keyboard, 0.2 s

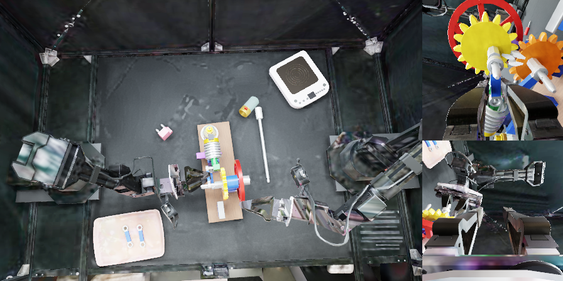R 80 765 26, -97 17 19, -16 -98 10, 27. L -17 916 111, 99 0 14, 4 94 -33, 11. Camera 1053, 0 97 23, 100 0 0

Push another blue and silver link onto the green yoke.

L> d5 w1 x11
